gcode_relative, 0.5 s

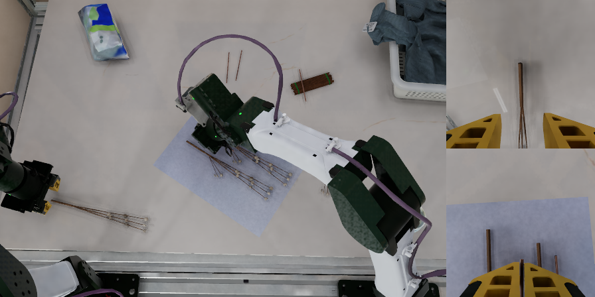R 349 76 56, 31 40 -86, 80 -60 1, 1. L 186 406 63, -1 -5 -100, 97 -25 0, 28. Camera 0 -4 856, 35 5 -93, 3 -100 -4

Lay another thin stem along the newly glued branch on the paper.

T1 G91 G1 X-2.7 Y1.0 Z-25.8 A-0.3 B0.5 C0.2 S0.0
T2 G91 G1 X0.0 Y0.0 Z0.0 A0.0 B0.0 C0.0 S28.1
